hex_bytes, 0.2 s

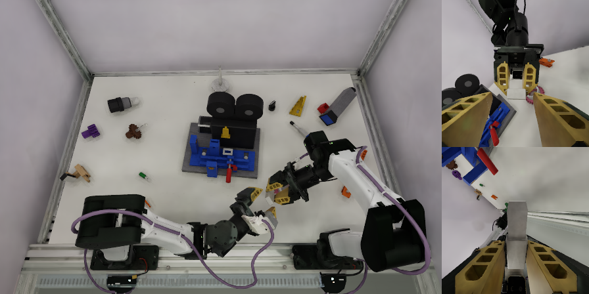R 129 810 308, -82 53 -22, 54 57 -62, 26. L 106 791 282, 71 7 70, 54 57 -62, 61. Camera 966, -2 87 49, 100 2 0

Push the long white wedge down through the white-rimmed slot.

800800800800800800FFF806803804800800800654
